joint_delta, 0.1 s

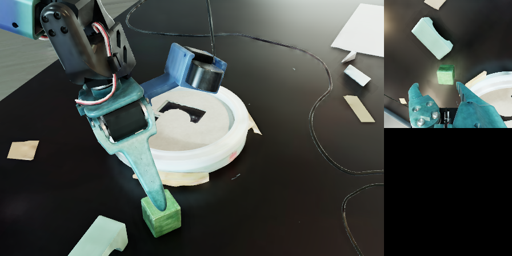R joints -7 0 14 58 -51, 238 12 59, 26 -1 -97, -64 75 -18, 57. Camera 352 -222 306, -22 77 -60, 96 27 -1

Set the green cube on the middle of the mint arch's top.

R491545467517528497
